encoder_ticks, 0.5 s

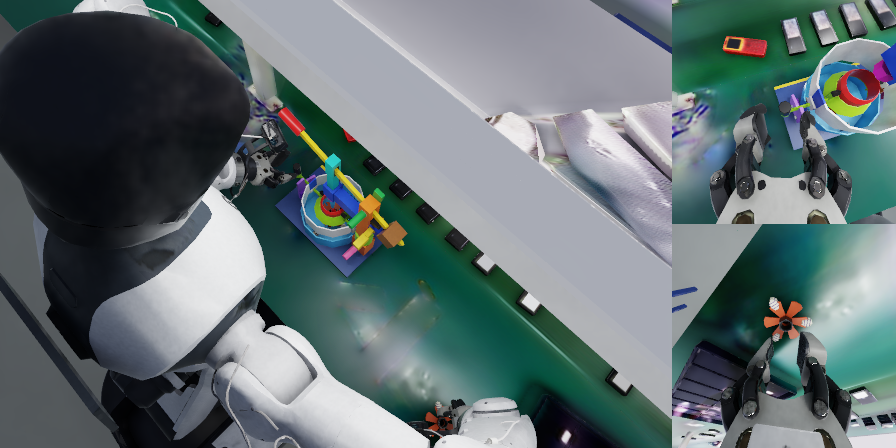R joints 74 -33 -131 -103 -120 -9 -29, 186 -537 61, -9 7 -99, 62 78 0, 34. L joints -7 -45 53 -137 -41 56 50, 334 136 132, 76 -24 -60, -30 -95 0, 43. Camera 54 -318 1131, 24 25 -94, 71 -70 0
2891,1667,561,879,685,1949,1719,34,1966,1535,2647,493,1581,2682,2618,43

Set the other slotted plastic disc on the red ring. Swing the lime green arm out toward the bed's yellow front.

2852,1708,593,898,675,1930,1729,35,1953,1456,2667,559,1509,2624,2653,43
